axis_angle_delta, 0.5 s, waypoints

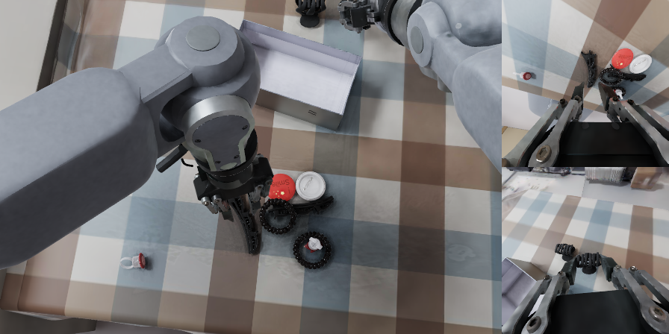R 692 -143 68, 57 24 -79, 39 -92 0, 46. L 358 -8 60, -22 -10 -97, 41 -91 0, 27. Camera 247 -39 745, 25 4 -97, 11 -99 -1

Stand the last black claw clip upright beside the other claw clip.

right position: 0.0 0.1 -2.8; rotation: -0.06 -0.07 1.00 0.2; gripper: 3.3
left position: 0.3 -0.2 -4.0; rotation: -0.69 -0.60 0.41 0.3; gripper: 2.7
